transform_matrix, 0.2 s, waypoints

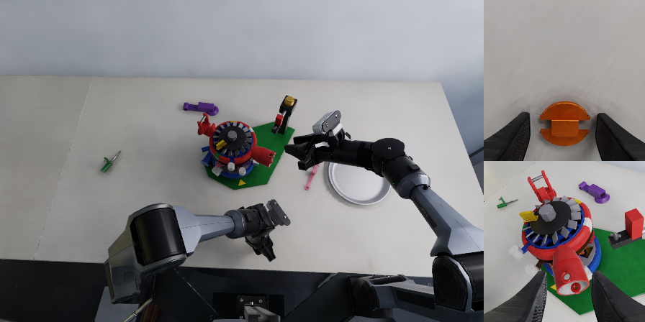R 330 -90 234, 38 76 -53, 74 -59 -32, 35. L 132 -7 14, 0 -1 -100, -82 -57 1, 51. Camera -17 24 871, 42 2 -91, 5 -100 0
right matrix: 0.556 0.741 0.376 0.330 0.271 -0.589 0.761 -0.090 0.786 -0.322 -0.528 0.234; gripper: 0.035
left matrix: 0.567 -0.824 -0.003 0.132 -0.824 -0.567 -0.011 -0.007 0.007 0.008 -1.000 0.014; gripper: 0.051

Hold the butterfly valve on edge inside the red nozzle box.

right matrix: 0.557 0.740 0.376 0.330 0.270 -0.590 0.761 -0.090 0.785 -0.323 -0.528 0.234; gripper: 0.036
left gripper: 0.026
